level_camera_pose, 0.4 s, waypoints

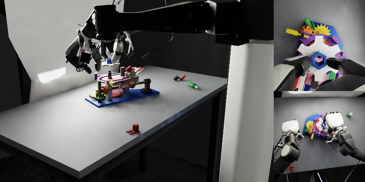R -123 312 1426, -22 94 -26, -76 1 65, 26, tips -12 -98 80, -12 -45 85, -23 -74 14, -41 -74 7, -58 -73 -5. L -177 322 1267, 44 85 28, -88 35 33, 22, tips 12 -96 78, 13 -48 77, 18 -72 14, 35 -73 4, 53 -71 -3. Camera 492, 0 31 95, 100 0 0
R469578606478594474424501565026t500500500i500500500m500500500r500500500l500500500 L456581567544585528412535533022t500500500i500500500m500500500r500500500l500500500

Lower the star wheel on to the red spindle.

R469582606479594474423500564000 L456581567544585528412535533028i500499500
